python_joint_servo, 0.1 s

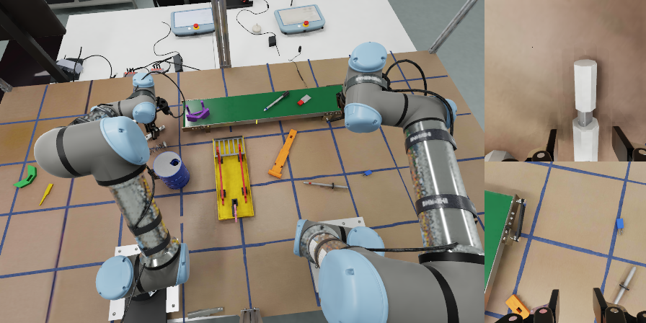R joints 73 -109 113 -105 -101 59, 406 -413 304, 7 -24 -97, -97 -26 -1, 35. L joints -85 -126 -93 -58 105 62, 625 375 17, -14 21 -97, -83 -55 0, 53. Camera -36 -11 1019, 42 -3 -91, -11 -99 -2
right.servo_j([1.280, -1.895, 1.980, -1.831, -1.767, 1.024])
right.gripper.move(0.035)
left.servo_j([-1.479, -2.195, -1.615, -1.018, 1.837, 1.076])
left.gripper.move(0.053)

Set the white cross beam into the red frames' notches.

right.gripper.move(0.034)
left.gripper.move(0.050)
